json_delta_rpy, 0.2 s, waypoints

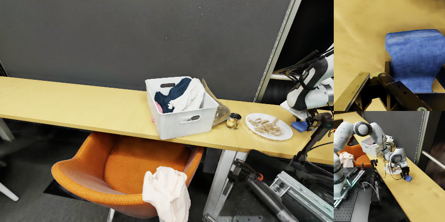R 184 -633 11, -23 -27 -94, 81 -59 -3, 63. Camera 309 389 548, 53 -64 -55, -76 -65 3

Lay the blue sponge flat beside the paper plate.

{"arm": {"position": {"x": -1.1, "y": -2.4, "z": -2.9}, "rotation": {"roll": -0.9, "pitch": -1.1, "yaw": -0.1}, "grip": 0.27}}
